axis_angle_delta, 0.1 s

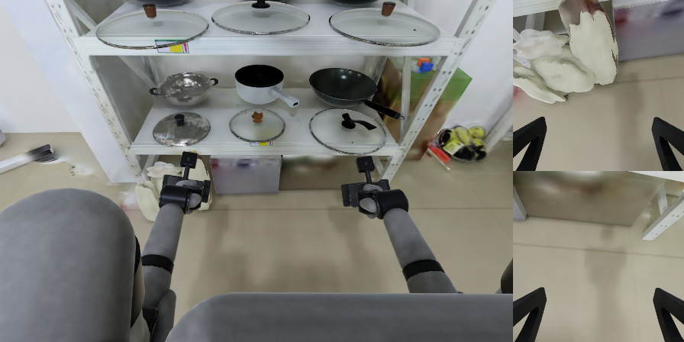R 587 -272 -790, 73 -11 -68, 2 -98 18, 89. L 593 277 -782, 73 12 -67, -1 -98 -19, 89. Base. Camera 63 60 -161, 70 0 -72, 0 -100 0

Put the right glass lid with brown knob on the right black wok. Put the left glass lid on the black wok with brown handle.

right position: 0.0 0.0 1.4
left position: 0.0 0.0 1.4; gripper: 8.9
